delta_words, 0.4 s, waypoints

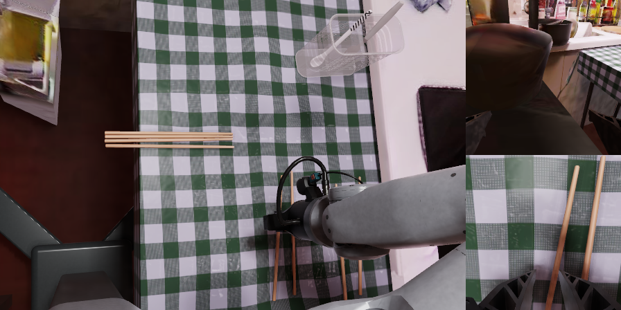R 365 813 21, -1 100 2, 100 0 8, 18. L -389 679 68, 31 30 90, 95 -3 -32, 83. Camera 857, 31 94 16, 95 -31 0

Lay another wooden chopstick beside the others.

R right 7 down 2 near 28 tipnear 1 cw 9 open 2
